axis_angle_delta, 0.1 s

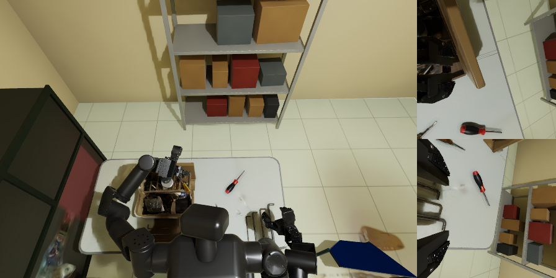R 267 -335 189, 79 20 -58, 25 -97 1, 82. L 489 148 185, 34 -25 -91, -35 -93 12, 15. Camera -112 -24 1392, 57 2 -82, 0 -100 -2

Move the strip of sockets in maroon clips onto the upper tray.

left position: 0.3 -0.2 -0.4; rotation: -0.51 0.08 -0.86 0.2; gripper: 0.0
